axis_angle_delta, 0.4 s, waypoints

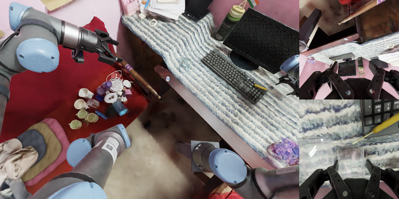R 429 -797 349, 5 -7 -100, 82 57 0, 76. L 440 165 631, 24 -67 -70, 94 34 0, 88. Camera 89 -6 1074, 29 5 -95, 7 -100 -3

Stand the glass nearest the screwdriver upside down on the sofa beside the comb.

right position: 0.1 0.1 -0.4; rotation: -0.85 -0.37 0.38 0.1; gripper: 7.7
left position: 0.0 0.0 0.0; rotation: -0.90 -0.31 -0.31 0.1; gripper: 8.7
